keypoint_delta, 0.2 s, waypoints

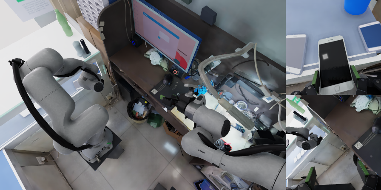R 132 748 331, -56 52 64, 80 53 27, 88. L -463 1148 646, -45 72 53, 76 1 64, 69. Camera 1176, 0 91 41, 100 0 0

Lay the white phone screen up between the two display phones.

R500500500504502501496498499 L486504527471499476533500529
